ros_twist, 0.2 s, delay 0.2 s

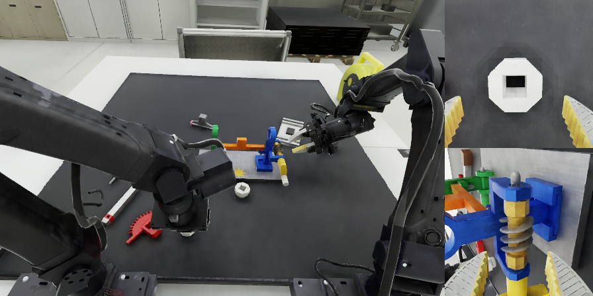R 364 -173 96, -1 87 -50, 0 -50 -87, 35. L 126 109 54, 26 0 -97, 0 -100 0, 63. Camera -155 38 522, 76 -1 -65, 2 -100 4

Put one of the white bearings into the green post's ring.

right_twist: {linear: {x: 0.000, y: 0.000, z: 0.000}, angular: {x: 0.00, y: 0.00, z: 0.00}}
right_gripper: {position: 0.034}
left_twist: {linear: {x: 0.007, y: -0.001, z: -0.027}, angular: {x: 0.00, y: 0.00, z: 0.00}}
left_gripper: {position: 0.064}
